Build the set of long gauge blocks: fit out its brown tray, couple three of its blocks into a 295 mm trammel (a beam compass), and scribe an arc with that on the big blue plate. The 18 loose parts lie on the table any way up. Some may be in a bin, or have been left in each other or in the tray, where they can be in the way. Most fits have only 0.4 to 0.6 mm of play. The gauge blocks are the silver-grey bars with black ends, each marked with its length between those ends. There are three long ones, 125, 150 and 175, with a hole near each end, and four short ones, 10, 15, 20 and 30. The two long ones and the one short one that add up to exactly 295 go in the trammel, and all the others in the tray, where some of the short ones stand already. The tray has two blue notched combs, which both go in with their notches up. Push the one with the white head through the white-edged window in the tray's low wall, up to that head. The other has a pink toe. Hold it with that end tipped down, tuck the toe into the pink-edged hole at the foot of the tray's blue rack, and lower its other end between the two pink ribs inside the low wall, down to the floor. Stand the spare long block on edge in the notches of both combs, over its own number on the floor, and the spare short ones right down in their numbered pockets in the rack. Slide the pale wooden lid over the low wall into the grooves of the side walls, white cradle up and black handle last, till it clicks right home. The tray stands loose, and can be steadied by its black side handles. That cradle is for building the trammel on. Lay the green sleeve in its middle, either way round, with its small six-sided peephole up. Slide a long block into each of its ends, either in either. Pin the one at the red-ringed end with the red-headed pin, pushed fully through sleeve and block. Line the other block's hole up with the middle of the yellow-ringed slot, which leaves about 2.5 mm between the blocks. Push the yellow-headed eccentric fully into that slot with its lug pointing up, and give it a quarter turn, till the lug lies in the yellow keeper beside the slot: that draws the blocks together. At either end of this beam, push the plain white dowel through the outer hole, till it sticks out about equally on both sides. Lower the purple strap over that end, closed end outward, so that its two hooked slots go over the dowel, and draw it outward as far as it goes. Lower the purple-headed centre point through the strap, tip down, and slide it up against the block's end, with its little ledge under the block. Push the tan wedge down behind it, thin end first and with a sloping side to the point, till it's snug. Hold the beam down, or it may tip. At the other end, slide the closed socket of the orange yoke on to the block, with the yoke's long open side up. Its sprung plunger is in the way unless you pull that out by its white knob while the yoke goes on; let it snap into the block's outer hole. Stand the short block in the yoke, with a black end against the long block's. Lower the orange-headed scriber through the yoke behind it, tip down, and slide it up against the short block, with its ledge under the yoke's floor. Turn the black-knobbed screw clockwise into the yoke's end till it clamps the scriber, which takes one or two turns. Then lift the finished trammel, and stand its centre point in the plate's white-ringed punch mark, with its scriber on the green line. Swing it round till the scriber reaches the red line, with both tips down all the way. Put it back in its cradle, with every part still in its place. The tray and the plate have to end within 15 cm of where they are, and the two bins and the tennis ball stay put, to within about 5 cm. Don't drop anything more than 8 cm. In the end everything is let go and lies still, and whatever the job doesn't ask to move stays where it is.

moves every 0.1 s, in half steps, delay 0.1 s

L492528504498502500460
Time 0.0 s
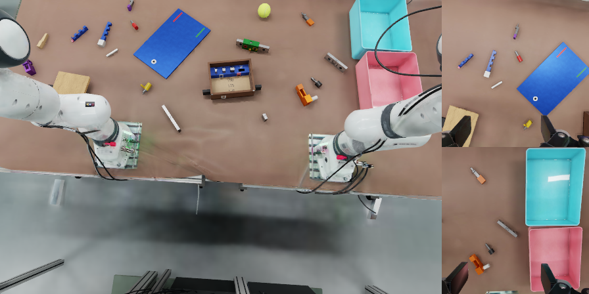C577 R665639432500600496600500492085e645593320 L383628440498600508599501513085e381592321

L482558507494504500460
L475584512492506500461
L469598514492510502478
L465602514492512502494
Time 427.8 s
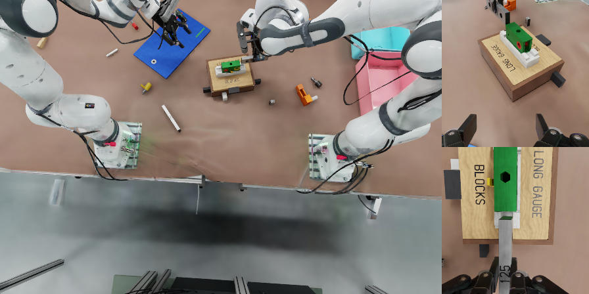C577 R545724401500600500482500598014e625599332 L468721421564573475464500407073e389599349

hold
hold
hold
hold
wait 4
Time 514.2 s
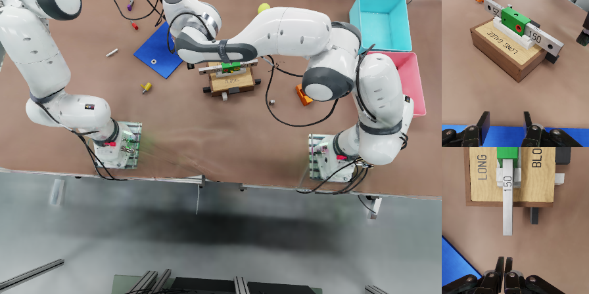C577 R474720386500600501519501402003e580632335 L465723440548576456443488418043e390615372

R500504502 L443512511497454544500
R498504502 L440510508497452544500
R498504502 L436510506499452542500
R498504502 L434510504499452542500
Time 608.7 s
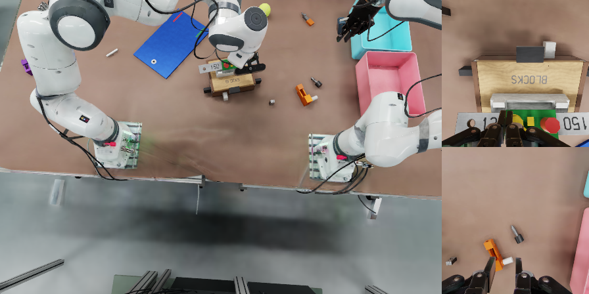C577 R626693400493600493599507508031e698614307 L529721390498598521402503480001e419614356

R416532533479460523500e464490602 L472526496492504504498
R418530535483460523500e458490599 L472526496492504504498
R422530537485460523500 L472526496492504504498
R424530539487460523500 L472526496492506506498
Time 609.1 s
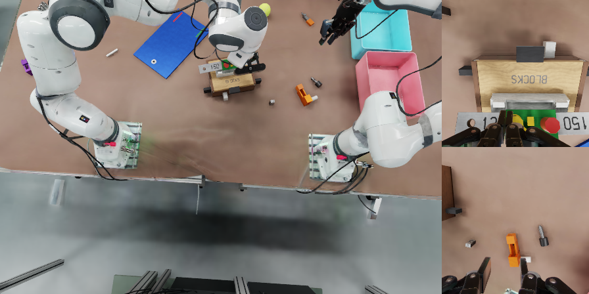C577 R612699401482596478593524528037e697616322 L529721390498598521402503480001e419614356

R422530537487462525500 L472526494492506506498
R420530537490462529500 L472526494492506506498
R418528537490464531500 L472526494492504506498
R416528535490464535500 L472526494492504506498
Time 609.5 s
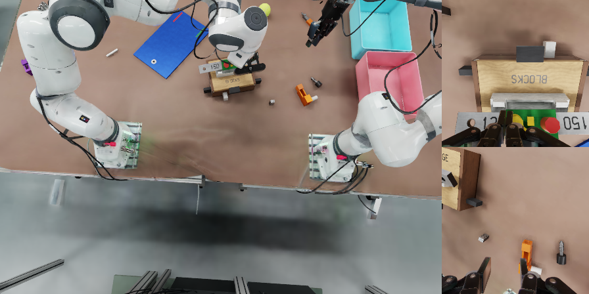C577 R601705403476591466581538544037e693620336 L529721391498598521402503480001e419614356

R414526531488466539500 L472526494492504506498
R412526529489468543500 L472526494492504506498
R411526527487468547500 L472526494492504506498
R411524527487468547500 L472526494492504504498
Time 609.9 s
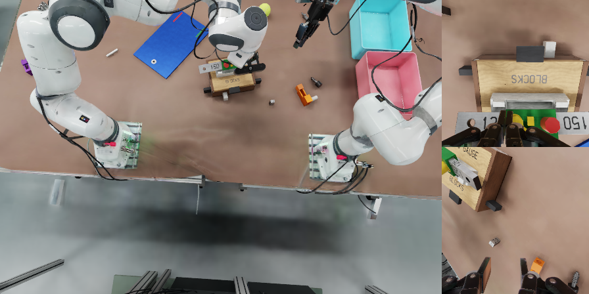C577 R588711406469584456564553556037e689627350 L529721391498598521402503480001e419614356

R411524527487468549500e481604587 L472528494492504506498
R412522529489470549500 L472528494492504506498
R412522529489472549500 L472528494492506506498
R414522531491474549500 L472528494492506506498
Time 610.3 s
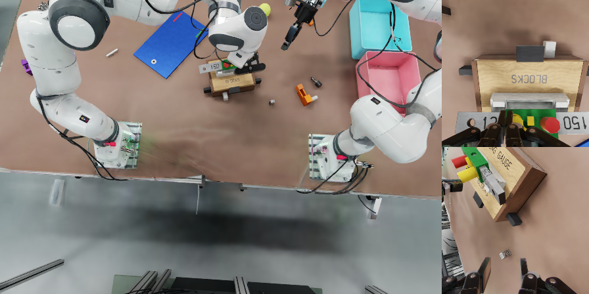C577 R575717407461574445540568562037e686641362 L529721391498598521402503480001e419614356

R414520531491474551500 L472528494492506506498
R420518533493478549500 L472528494492504504498
R428516532495482544500 L472528494492504504498
R440510532494486538500 L472528494492504504498
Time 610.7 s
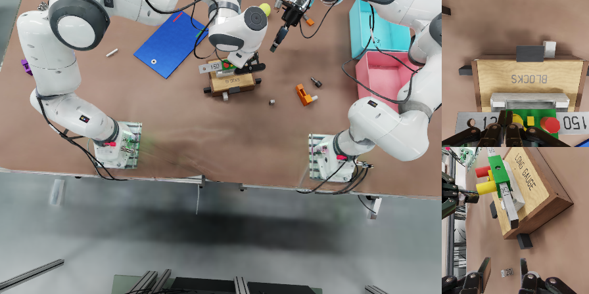C577 R562722409454561436514576563037e680654371 L529721391498598521402503480001e419614356

R462500528496492526500 L472528494492504504498
R472496528497494522500 L472528494492504504498
R478494527499496520500 L472528494492504506498
R480492527501496518500e479508511 L472528494492504506498
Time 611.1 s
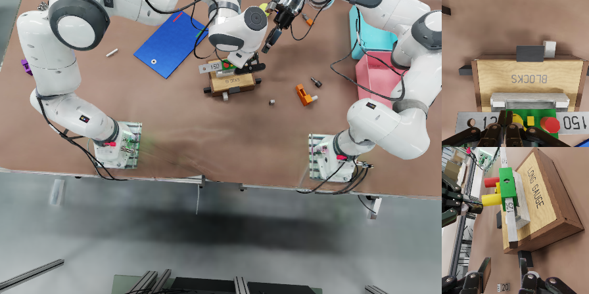C577 R555725409451553431499579561037e675664375 L529721391498598521402503480001e419614356

R479494525501498516500e479502509 L472528494492504506498
R481496525503498514500 L472528494492504506498
R483496525503498512500 L472528494492504506498
R483496525503498512500 L472528494492504506498
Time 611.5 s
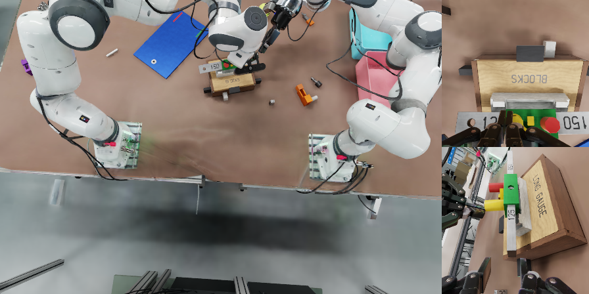C577 R552726410449548429491579560037e672666377 L529721391498598521402503480001e419614356

R483494525503500512500 L472528494492504506498
R489492523501500510500e484500505 L472528494492504506498
R493490522500502506500e490496503 L472528494492504506498
R499490522 L472528494492504506498
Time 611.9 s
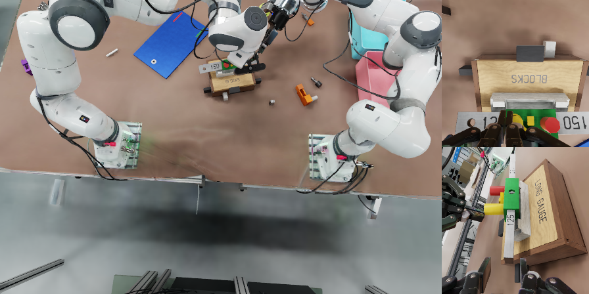C577 R549727410448546428487579560037e670668378 L529721391498598521402503480001e419614356

R501488522 L472528494492504506498
R503486520 L472528494492504506498
R503486520 L472528494492504506498
R503488518 L472528494492504506498
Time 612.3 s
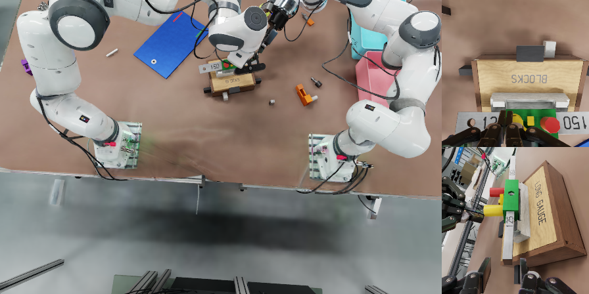C577 R549727411447545428486579560037e669668378 L529721391498598521402503480001e419614356

R503490512 L472528494492504506498
R502492506 L472528494492504506498
R502496502 L472528494492504506498
L472528494492504506498
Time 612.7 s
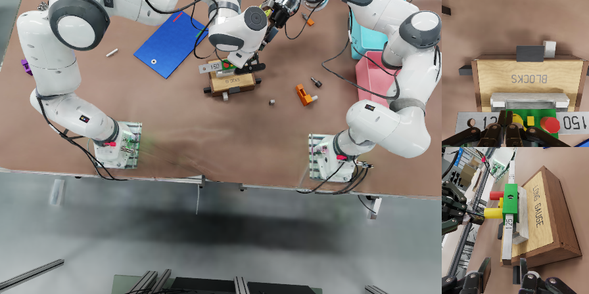C577 R549725413446545429486578560037e669668378 L529721391498598521402503480001e419614356

L472528494492504506498
L472528494492504506498
L472528494492504506498
L472528494492504506498
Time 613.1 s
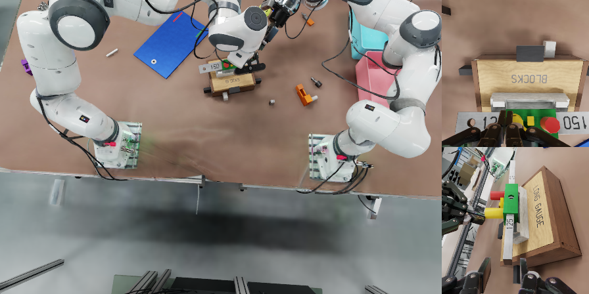C577 R549725413447546429486578561037e669667378 L529721391498598521402503480001e419614356

L472528494492504506498
L472528494492504506498
R489512483 L472528494492504506498
R480522469498502498500 L472528494492504506498
R478520467 L472528494492504506498
R472522464 L472528494492504506498
R472520466 L472528494492504506498
